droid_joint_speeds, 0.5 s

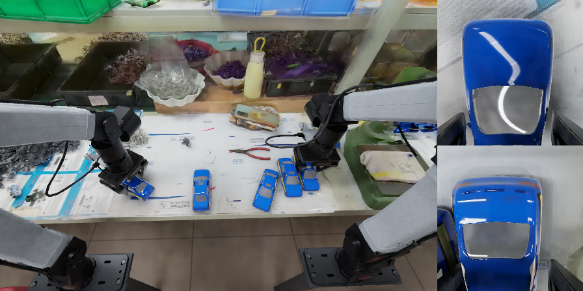R joints 5 93 52 -49 0 5, 259 -287 21, 0 0 -100, 0 -100 0, 61. L joints -16 88 47 -49 0 -77, 224 245 21, -1 1 -100, 87 -49 -1, 65. Camera -79 0 549, 64 -2 -77, -3 -100 0

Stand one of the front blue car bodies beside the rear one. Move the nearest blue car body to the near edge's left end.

[0.00, 0.00, 0.00, 0.00, 0.00, 0.01, 0.89, 0.01, -0.01, -0.01, 0.01, 0.01, 0.01, 0.89]
